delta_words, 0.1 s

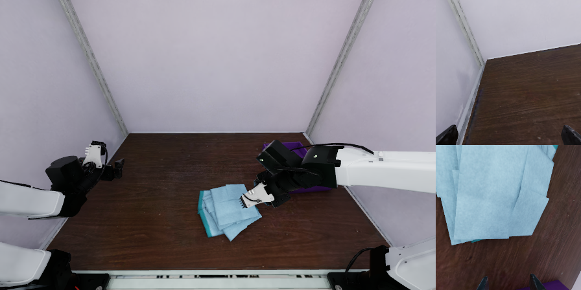R 142 462 310, -27 90 35, -42 -43 80, 36. L -435 445 452, -5 24 97, 98 18 0, 94. Camera 575, 0 63 78, 100 0 0

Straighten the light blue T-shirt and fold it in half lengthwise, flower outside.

R left 31 near 18 tipnear 3 ccw 14 tipright 6 close 1 L right 0
